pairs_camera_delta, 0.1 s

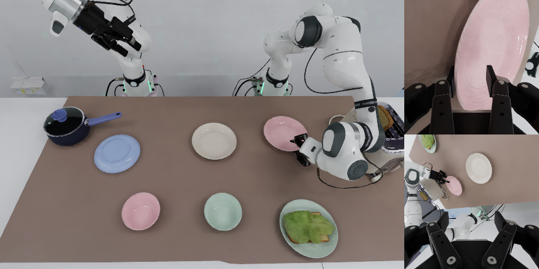R -211 -253 707, 64 40 65, -70 -4 71, 78. L 404 50 1029, -18 -17 97, -17 -97 -20, 40. Camera 886, 1 -59 -81

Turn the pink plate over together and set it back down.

R: position x=+0 y=+0 z=+0 grip=-1 | L: position x=-2 y=-1 z=-2 rotation rx=+0.0 ry=-0.5 rz=+0.0
